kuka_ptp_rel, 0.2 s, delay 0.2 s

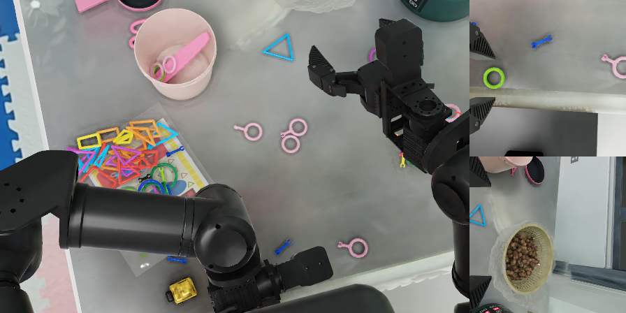R joints 2 -13 -9 -146 -33 83 -11, 483 -230 226, 80 13 -58, 15 -99 -1, 108. L joints -74 15 -110 -117 123 64 60, 139 -3 46, 0 0 -100, -100 -5 0, 51. Camera 154 27 1110, 20 -5 -98, -25 -97 0

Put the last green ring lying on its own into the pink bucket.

L: PTP_REL {A1 0.03, A2 -0.06, A3 0.00, A4 0.03, A5 0.07, A6 0.01, A7 0.07}
L: GRIP(51.8)
